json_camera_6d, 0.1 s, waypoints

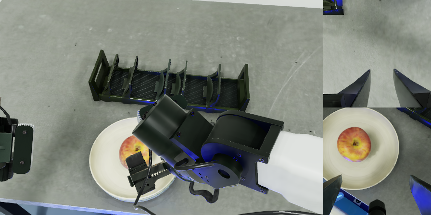R 15 89 519, -20 15 97, 91 -35 24, 88. L -271 70 542, 5 6 100, -6 100 -5, 28. Camera 623, 0 -58 -81
{"right": {"position": [0.015, 0.089, 0.519], "rotation": [-0.370, -0.927, 0.064, 0.907, -0.346, 0.239], "gripper": 0.088}, "left": {"position": [-0.271, 0.070, 0.542], "rotation": [0.997, 0.057, -0.051, -0.060, 0.997, -0.053], "gripper": 0.028}}

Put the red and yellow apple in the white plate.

{"done": true}
